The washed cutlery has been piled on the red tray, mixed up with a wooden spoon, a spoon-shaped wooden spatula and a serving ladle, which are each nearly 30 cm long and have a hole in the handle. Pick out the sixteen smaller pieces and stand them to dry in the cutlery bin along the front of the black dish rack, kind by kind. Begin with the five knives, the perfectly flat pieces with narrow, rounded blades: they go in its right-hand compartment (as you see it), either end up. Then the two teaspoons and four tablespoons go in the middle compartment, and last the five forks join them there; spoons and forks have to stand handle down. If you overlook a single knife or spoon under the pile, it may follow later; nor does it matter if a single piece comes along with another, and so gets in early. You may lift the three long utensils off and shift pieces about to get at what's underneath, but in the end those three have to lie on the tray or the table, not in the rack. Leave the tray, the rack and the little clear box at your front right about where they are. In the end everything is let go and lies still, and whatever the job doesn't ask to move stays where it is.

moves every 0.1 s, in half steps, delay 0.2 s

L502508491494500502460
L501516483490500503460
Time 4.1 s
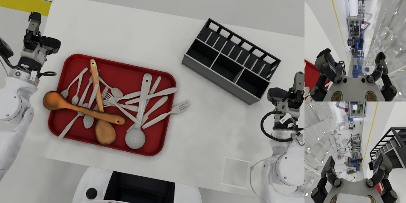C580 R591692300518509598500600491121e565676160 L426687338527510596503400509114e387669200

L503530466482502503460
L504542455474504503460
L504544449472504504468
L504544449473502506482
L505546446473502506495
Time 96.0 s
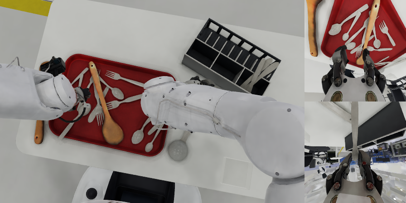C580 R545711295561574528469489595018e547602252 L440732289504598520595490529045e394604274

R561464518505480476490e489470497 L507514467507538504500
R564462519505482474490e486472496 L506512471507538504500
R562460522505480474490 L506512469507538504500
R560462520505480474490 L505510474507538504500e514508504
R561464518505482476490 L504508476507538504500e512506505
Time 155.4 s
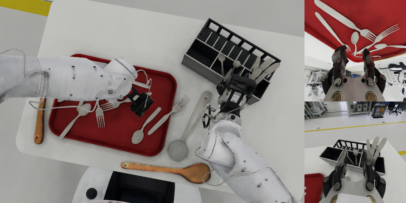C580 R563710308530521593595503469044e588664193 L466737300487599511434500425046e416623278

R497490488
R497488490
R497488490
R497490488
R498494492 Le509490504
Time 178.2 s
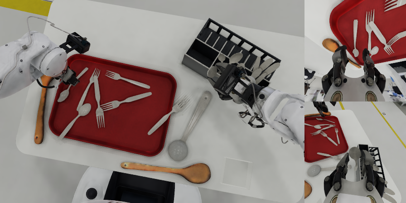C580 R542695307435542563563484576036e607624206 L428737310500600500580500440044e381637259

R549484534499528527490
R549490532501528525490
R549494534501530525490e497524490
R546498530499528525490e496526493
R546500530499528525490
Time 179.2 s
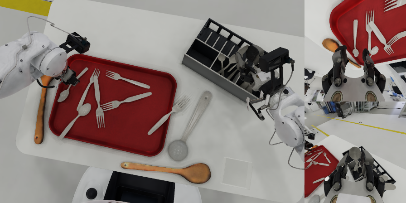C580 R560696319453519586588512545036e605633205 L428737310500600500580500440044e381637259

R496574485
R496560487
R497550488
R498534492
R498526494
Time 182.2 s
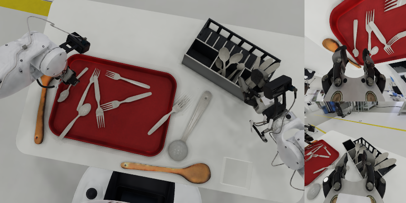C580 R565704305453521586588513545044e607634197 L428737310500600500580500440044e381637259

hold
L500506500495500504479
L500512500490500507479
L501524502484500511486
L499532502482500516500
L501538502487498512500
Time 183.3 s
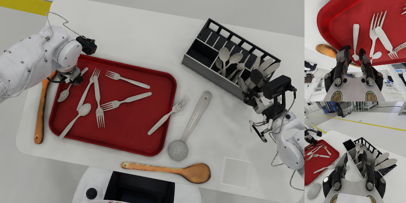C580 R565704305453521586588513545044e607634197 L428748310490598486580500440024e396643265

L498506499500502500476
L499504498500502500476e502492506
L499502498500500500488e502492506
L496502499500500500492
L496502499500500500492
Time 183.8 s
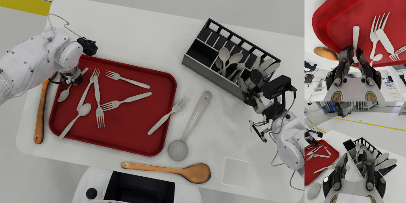C580 R565704305453521586588513545044e607634197 L428749310490598486580500440009e397644265

L498502499500500500492
L498494499
L498484499
L498458501
L501438504
L504440507
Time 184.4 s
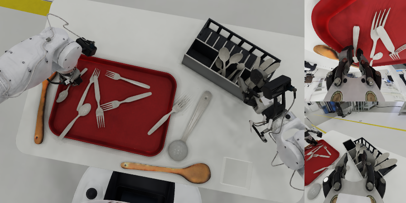C580 R565704305453521586588513545044e607634197 L427746309489598485580500440009e395642265

L506450505
L505472503
L505488503e500486506
L504496501e502490506
L501496504
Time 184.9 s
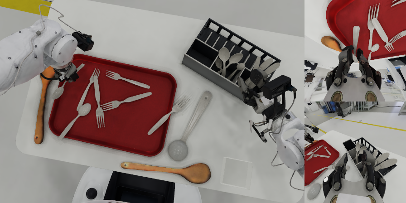C580 R565704305453521586588513545044e607634197 L428737309490598486580500440009e390637265

hold
hold
hold
R490498495502500499512 L512494497496496501492
R478498488503498497512 L523490493494490500492
R455498475507496496508 L545484489489480499492
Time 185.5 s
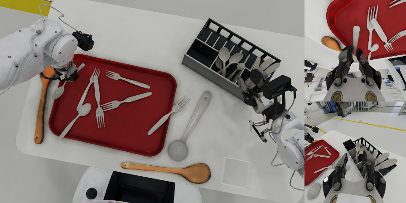C580 R564704305453520586589512545048e607634196 L428736309489598485581500441009e392637267

R445498468509494495500 L558478485485472500492
R433500463509492495500 L569474486483472499492
R436498464511494495500 L569472486483472499492e546488524
R433498463509494495500 L567472487483470499492e545482525
R431498464509492495500 L562474491484470501492
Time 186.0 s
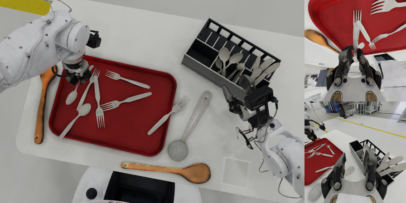C580 R551703298451516586587502550055e607635196 L443731304496595469592492462009e400637270

R431498464511492495500 L563474486484470501492
R431498464511494495500 L566474485483470499492
R431498464509494495500 L568474485483470499492
R431498464509492495500 L566474485483470499492e539486514
R433498463509492495500e491522496 L566472485483470499492e537482512
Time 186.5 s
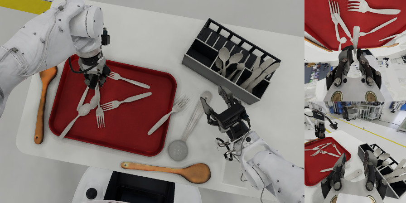C580 R533702289446510584583491555055e605639196 L461724300508588453599487494009e411636273

R433498463509492493500e489526497 L557474490484472502492
R434498465509494495500 L563476486484472501492
R432496467509494495500 L568474483483470499492
R431498464509494495500 L567474481481470499492
R431498464509492495500 L565476481481470499492e522492504
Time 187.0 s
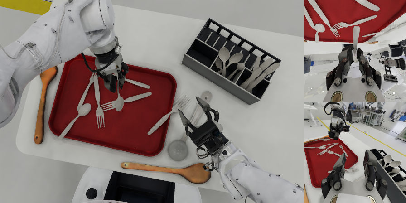C580 R516701281442506581579480558055e603644198 L477717296522580444597489523009e418635275

R437500468507492496500 L565476481483470499492e518490505
R446500478507494496500 L552480487486474502492
R468502489 L535486490492486500492
R476502503 L526490490494490500492
R480504516 L526490490492490500492
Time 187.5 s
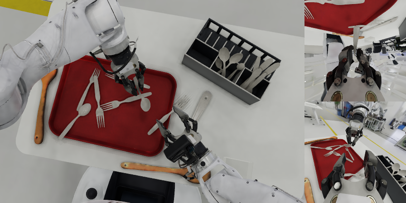C580 R504700275438503579576474560055e599648201 L490712293535573441590493544009e421634275

R479502523 L519494493496494499492
R484500525
R493500519
R494500516
R492502517 Le509480508
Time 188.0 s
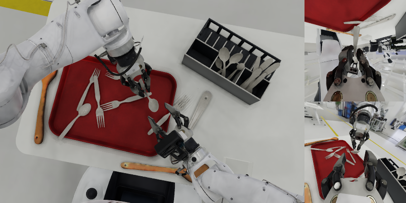C580 R499700279438503578575474560055e596650205 L493710291538571441587494548009e422633276

R494500514 Le509476510
R496500514 L492504502
R496502514
R494500514
R495500512 Le510480507
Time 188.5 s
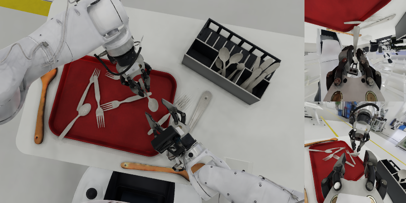C580 R497701282438503579575474560055e595651207 L493710291538571441588494548009e423630277

R495500512 Le512476507
R498500509501500498460 L495504504
R502500506501500498460
R503502503500502500460e500504492
R505502503500502500468e500506492
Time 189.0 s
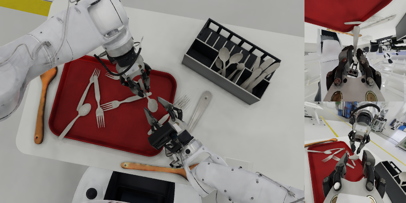C580 R496700283438503578575473561033e594652208 L493710292537571441588494548009e423628277

R505502503500502500468
R505500503500500500468
R503500503
R503502503
hold
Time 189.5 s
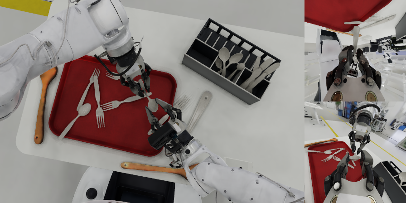C580 R496700283438503578575474561033e594652207 L493710292538571441587494548009e424628277

hold
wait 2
L500500500498500501537
L500500500498500501537
L499502502500500500529
R494496495 L497502503502500499510
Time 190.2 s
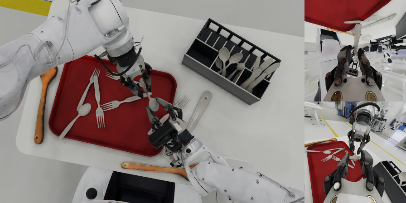C580 R497701284439503579576473560033e594652207 L493710291538570440588494548035e424628277

R494496495 L497502503
R494496495
R497498497
hold
hold
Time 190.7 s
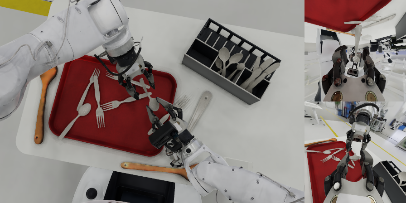C580 R496701284438503579575474560033e594652207 L493710292538571440587494548045e424627278

hold
L493486512
L486470523
R510498507496504499490 L481462535
R521496515489508499490 L479464535
R540488530479516500490 L476486519504502501500e498470507
R553482539473520499490 L474504503508506500500e487470506
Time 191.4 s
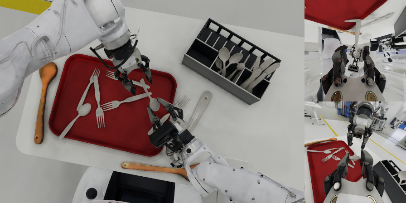C580 R498701285440507580577476559033e595651207 L490704296538570440588494548045e423624278

R558478544473520499490 L453522489513514502500
R558478544473522499490 L443528481517518501500
R559476546471522500490 L439530476519520501500
R558474544471522502490 L440530473518522499500
R559474546473522501490 L440530473518522499500
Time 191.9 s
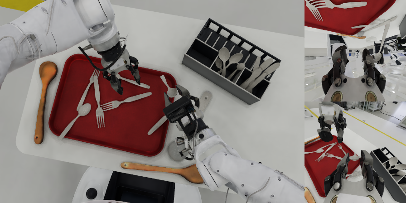C580 R512699294456531584587490549033e600643205 L479710294531578445593489536045e415619279

R559478546473522499490 L440530473518520499500
R559476547473520499490 L440528473518520499500
R559474547473520499490 L440530473519522501500e454480490
R562474549473522499490 L440530473519522501500
R564476548472524498490 L440530473518520499500
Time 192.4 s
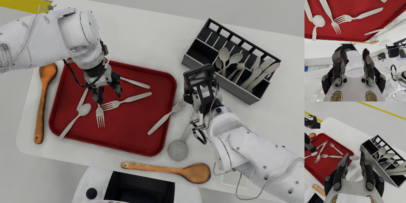C580 R527695304472554579594502533033e603636208 L464718288521587455598483514045e402615277

R562476549472522498490e493486527 L440530473518520499500
R560478549473522499490e489486532 L440530473518520499500
R560484549473524501490 L442530473518520499500
R560488549473522499490 L440530473518520499500
R561490547471522500490 L447526474518522499500
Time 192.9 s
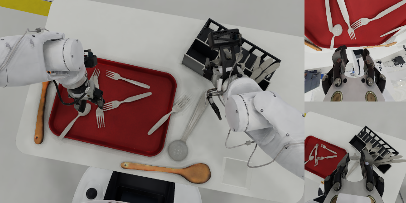C580 R543693314487575565599507512033e601631215 L449727283514594469598482492045e392612273

R561490547471522500490 L452524478518520499500
R545506535479518500490 L465518481518520499500
R529524523487514498490 L470514484519520501500
R511556501491506498490 L477510486518520499500
R500570492 L478510488518520499500e474502482
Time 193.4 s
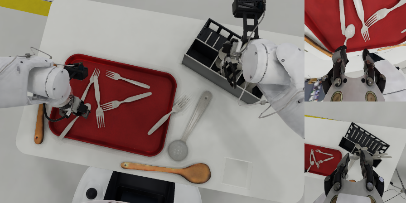C580 R555694323497587549600507494033e596628224 L438733279510598484594485470045e384611269

R495578483 L480510489518520499500
R493574483 L484510488518520499500
R494562487 L485508490518520499500
R497554488 L485506492518520499500
R498536492 L485504492519518501500
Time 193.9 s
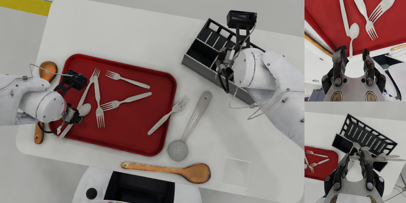C580 R554710321497588548600506494033e594633224 L433736277510600500586492450045e379611266

R498526494 L487506491517518501500
R499512498500500500514 L491504492512514499500
R499506498500500500513 L492502494508510500500
R500502500500500500511 L495500497504504501500
hold
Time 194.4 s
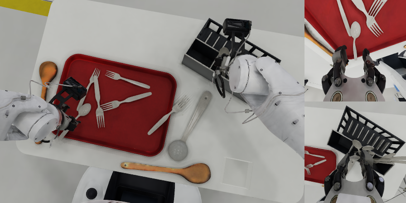C580 R554715320497588548600506494042e593636224 L430737276511599512578500438045e377611264

R501496496
R500488494
R501468487
R499450484e518488482
R500462492e513494486
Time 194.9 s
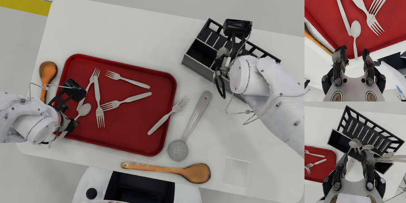C580 R554712318498588547600506494044e594635223 L430737276510599513578500437045e377610264

R498466494
R501468489
R500462494
R500468494
R500476494
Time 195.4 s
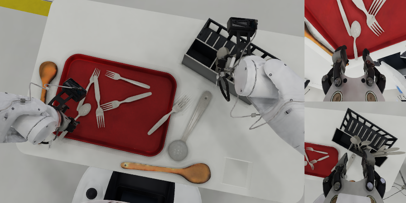C580 R554703315498588548600506494044e597632220 L430737276510599513578500437045e377610264

R501484498
R499486498
R499484496
R499482496
R499482498
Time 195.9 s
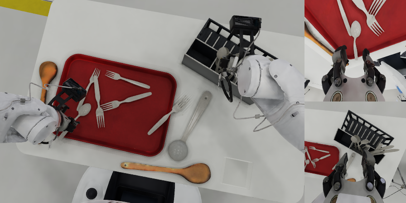C580 R554699314498588548600506494044e599630219 L430737276510599513578500437045e377610264

R499486498
R500492500
R500496500
hold
hold
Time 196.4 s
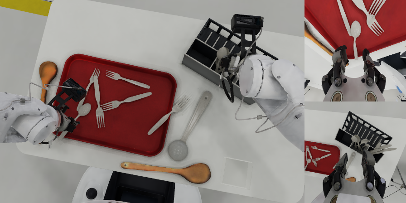C580 R554697314498588548600506494044e599629219 L430737276510599513578500437045e377611264

L496508493500498500483
L490516486500494500483
L485534477500492500489
L483546478500490500500
L489550482498494501500
L495548491
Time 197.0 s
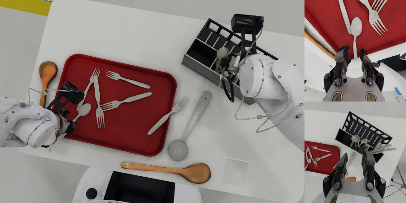C580 R554697314497588548600506494044e599629219 L428743273510598515581500442029e377614264

L499534498
L499524498
L502514499
L502510499
L502504499500500500471
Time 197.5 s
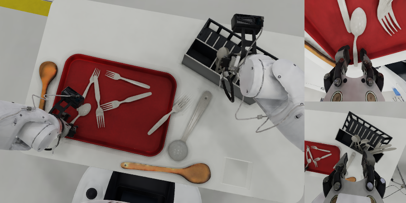C580 R554697314497588548600506494044e599629219 L427750272510599514582500443029e379620265

L502502499500500500471
L502502499500500500484
L504502499500500500486
L504502499500500500486
L501502498500500500486
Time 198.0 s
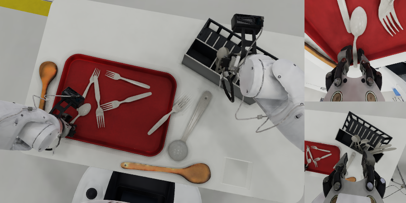C580 R554697314497588548600506494044e599629219 L427751272510599514582500443015e379620265

L499492498
L499484498
L500458500
L501438502
L501440504
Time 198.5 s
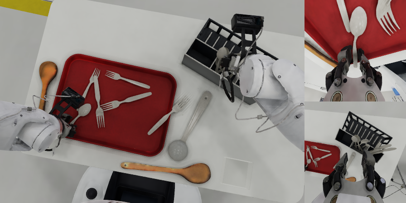C580 R554697314497588548600506494044e599629219 L427747271509599514582500443015e378618264

L502452506e471472477
L501474504e480488483
L503490503
hold
hold
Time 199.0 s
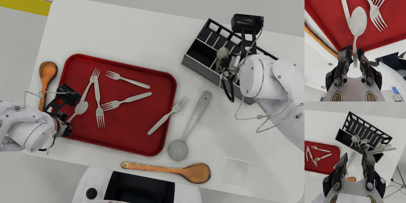C580 R554697314497588548600506494044e599629218 L427738272510599514582500443015e373612261

hold
R493502496503496503518 L512498505500506494490
R485504490506490507518 L523496506501510489490
R472512481509478510512 L539494514505516482490
R461516474512472513500 L554494516505522474490
R458518470513470515500 L559492518504524472490
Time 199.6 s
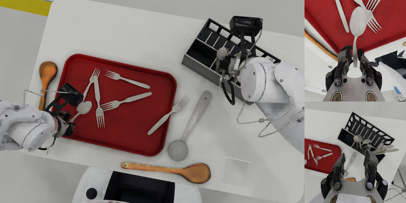C580 R551697312489585551599511503061e601630215 L433737273519597514577494437015e373612261

R458518468513468515500 L557492519505526474490
R460518470513470515500 L561492518504526472490
R460518470515470516500 L561494518504526472490
R460520468515468515500 L561494518506526471490
R459522466513468515500 L561494518506526471490e515524510
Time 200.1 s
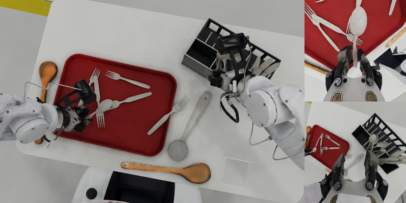C580 R539699306462574555592522533061e604633207 L449734277547588510556479420015e375613262

R460522468513470515500 L561496516505526474490e520528513
R464524469513472515500 L561496518504524472490
R462524469513470515500 L563494517504524472490
R462522469512470513500 L559496516505526474490
R460522470514470513500 L563494515504526472490
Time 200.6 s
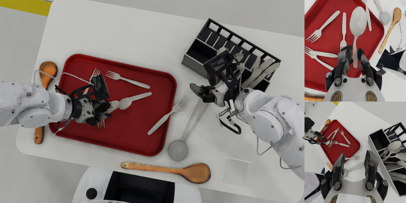C580 R528702298437559550574527562061e604636204 L466731281570572500529471409015e382619266

R458520470515468515500 L563496517504526472490
R458522470513468515500 L561496518504526472490
R459522472513470515500e477536513 L561496518504526472490
R458522470513470515500e475538515 L561498518505524474490
R459520472513470515500 L561498516505524474490
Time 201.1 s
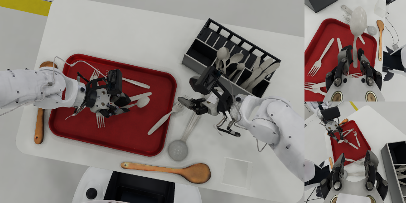C580 R517706291417544535549525584061e601641206 L482728284584551483498471404015e394628271

R460518478512474513500 L547498511505518480490e555550497
R462518484509480510500 L534502511502512487490
R464518492504488505500 L516502506500504492490
R467516501 L507504502
R470514503
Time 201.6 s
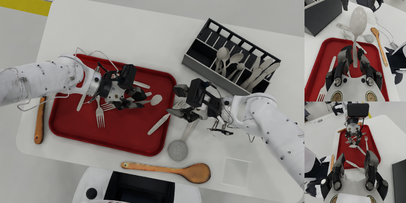C580 R506709286408532521528520594061e595648211 L492727287589537472480476405015e406638271

R473514501
R483510499e492496517
R485510500e494494516
R486508502
R488506501
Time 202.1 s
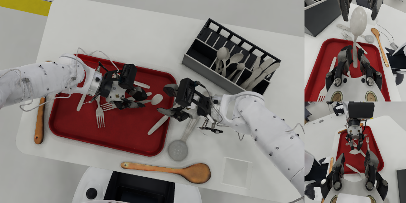C580 R502711287408532520528521594061e592649214 L492728287589537472480476405015e407639271

R488506501 Le508492506
R488508501 Le508492506
R485508500
R489510499
R491508498
